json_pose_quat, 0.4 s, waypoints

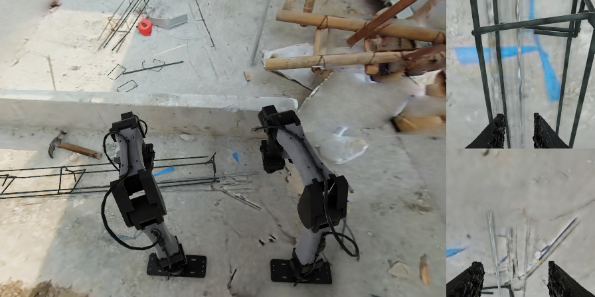R 322 -98 157, 0 1 -100, -99 -11 0, 49. L 307 341 128, 1 0 -100, 99 10 1, 23. Camera -132 36 968, 54 3 -84, 5 -100 -1
{"right": {"position": [0.322, -0.098, 0.157], "rotation": [0.001, -0.744, 0.668, 0.003], "gripper": 0.049}, "left": {"position": [0.307, 0.341, 0.128], "rotation": [0.004, 0.671, 0.742, 0.006], "gripper": 0.023}}

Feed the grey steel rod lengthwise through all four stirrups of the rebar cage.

{"right": {"rotation": [0.002, -0.744, 0.668, 0.003], "gripper": 0.050}, "left": {"position": [0.280, 0.319, 0.159], "rotation": [0.000, 0.669, 0.744, 0.002], "gripper": 0.024}}
